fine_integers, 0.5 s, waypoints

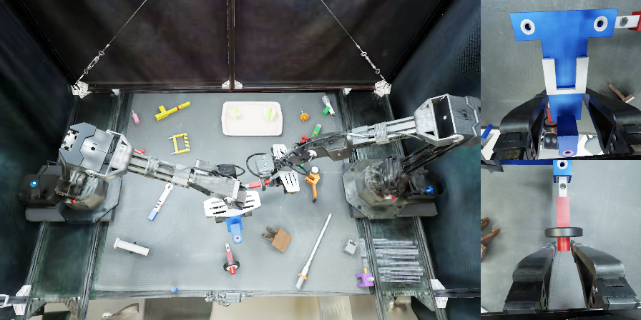R 10 -114 86, -9 46 -88, 98 20 0, 16. L -100 0 83, 0 0 -100, 19 -98 0, 44. Camera -319 -5 974, 41 -2 -91, -2 -100 2
1028,-11388,8594,-17260,-21184,-4289,1579,-9980,-15,8274,31243,2952,31,4381

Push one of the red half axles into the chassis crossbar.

842,-10585,8594,-17129,-21220,-4416,0,-10059,-46,8294,31271,2874,99,0
